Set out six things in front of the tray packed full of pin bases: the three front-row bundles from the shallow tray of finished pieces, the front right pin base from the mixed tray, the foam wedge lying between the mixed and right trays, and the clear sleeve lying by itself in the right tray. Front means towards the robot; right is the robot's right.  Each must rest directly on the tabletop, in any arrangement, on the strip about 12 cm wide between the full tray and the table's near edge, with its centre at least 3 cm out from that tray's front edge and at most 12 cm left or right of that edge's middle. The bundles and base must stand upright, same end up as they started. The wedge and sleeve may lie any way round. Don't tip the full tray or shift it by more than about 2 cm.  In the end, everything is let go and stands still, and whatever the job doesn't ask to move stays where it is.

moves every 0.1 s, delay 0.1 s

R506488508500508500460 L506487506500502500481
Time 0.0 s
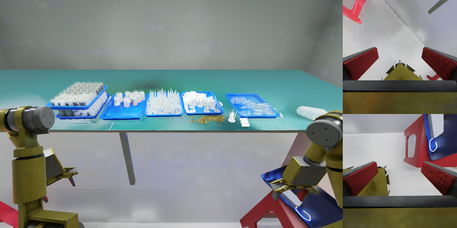C531 R606649338499600500600501498085e617619296 L393647344500600506575496566085e414616299 E500532

R510477518500516501460 L511475513499505500482
R511472521501519501464 L513470517499506500487
R511472521501519501484 L513470517499506500500
R511472522501519501500e507472518 L513469517500506500505
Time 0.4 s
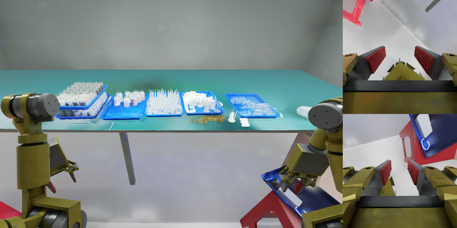C531 R612638345500600500596500473034e617611302 L398637349500600504580498560064e414608305 E500532

R512471521501519500505e509471517 L513469517500506500500e495473518
R513471521501518500500 L513470516499506500500e494472517
R512472521501518501500 L512469516499506501500
R512472521501519501500 L513469516499505500500
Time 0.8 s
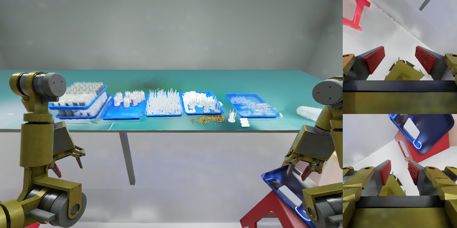C531 R618627353500600499585499447038e619598309 L404624356500600503585499553064e415596311 E500532

R511472522501519500500 L513469516499505500500
R511472522500519500500 L513469516499506500500
R512472521501518501500e509464510 L513469516500506500500e492467512
R512471521501518501500e511463507 L513469516500506500500e489466511
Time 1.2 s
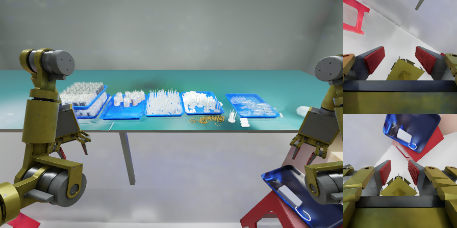C531 R625613362500600499563499423038e620582315 L411610363500600501589499545064e415580317 E500532

R513472521501519500500 L512470516499506500500
R512472521501519500500 L513469516499505500500
R512472521500518501500 L513469515499505500500
R506483513501510501500 L507482508499504500500e492475503
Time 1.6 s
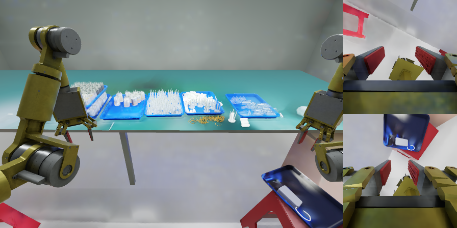C531 R630604369500600498543498410038e623570317 L418599369501600501592499539064e412570319 E500532

R500494504 L496494502e508490498
R497500502 Le517496497
R497501503 Le518496497
R497501503 Le519496497
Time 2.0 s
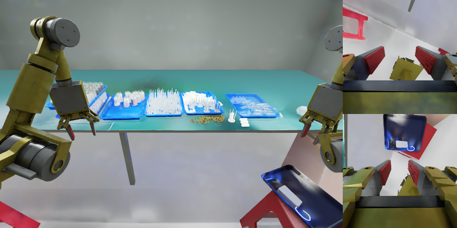C531 R631601370501600500540500409038e623565318 L417597370500600501593500538064e407565321 E500532

R498501502 Le519496497
R499500501 Le519496497
Le519496497
Le519497497
L500500500500500500500 B505500499
B510501499
B515501499
B518502500
B519502500
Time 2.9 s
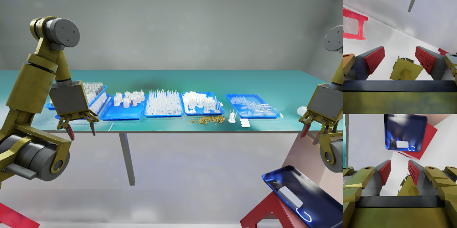C531 R631601372500600500540500408038e623565318 L416597371500600501593500538064e407565322 E500532

B519502500
B519502500
B519502500
B519502500
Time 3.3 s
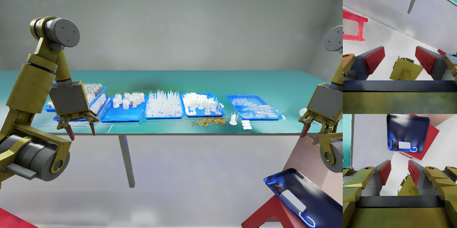C532 R632602373500600500541500409038e624566320 L417598371500600501592500538064e408566322 E500532

B519502500
B519502500
B519503500
B519503500
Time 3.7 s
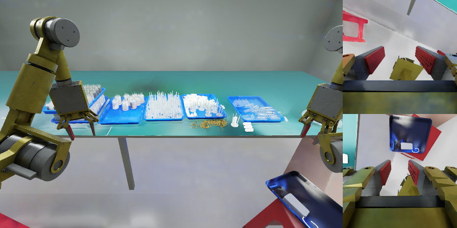C531 R634601371500600500541500409038e626565318 L420597369500600501592500538064e410565320 E500532

B519503500
B519502500
B519502500
B519502500
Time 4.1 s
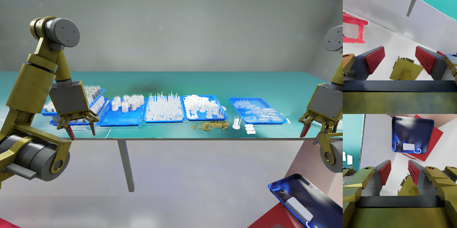C531 R631607373500600500541500409038e624571320 L417603370500600501592500539064e408571321 E500532

B519502500
B519502500
B519502500
B519503500
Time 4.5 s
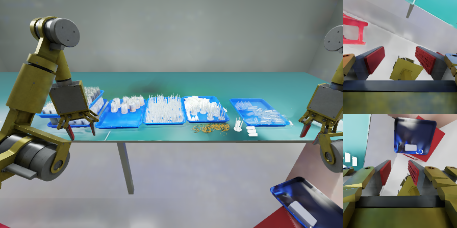C532 R635606372500600500540500408038e627570318 L421602371500600501593500538064e411570322 E500532

B519503500
B519503500
B519502500
B519502500
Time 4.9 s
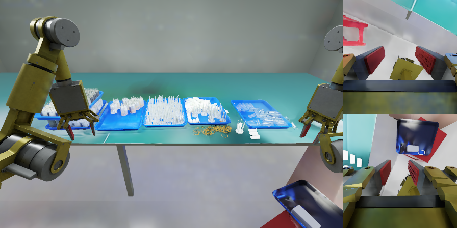C531 R633603369500600500540500408038e625566316 L419599368500600501593500538064e410566319 E500532

B519502500
B519502500
B519502500
B519502500
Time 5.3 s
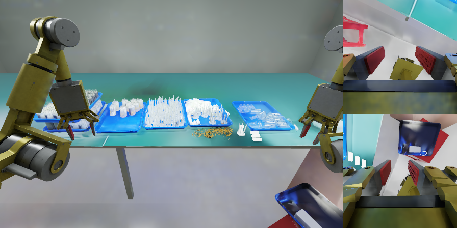C532 R632605372500600500540500408038e624569319 L418601371500600501593500538064e408569322 E500532

B519503500
B519503500
B519503500
B520502500
